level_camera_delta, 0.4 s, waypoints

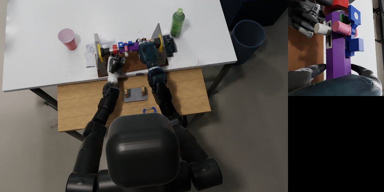R -44 1022 604, -57 62 54, -10 -71 70, 41, tips -20 93 157, -25 154 172, -25 101 110, -42 106 103, -57 111 98. L -148 1022 586, 29 -88 37, -21 32 92, 47, tips 7 87 166, 3 145 183, 26 102 112, 42 102 104, 58 110 101. Camera 1219, -1 95 33, 100 1 0

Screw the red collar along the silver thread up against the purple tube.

R498501500500499500459t500499500i500500500 L498500500499499500528t500499500i500503501
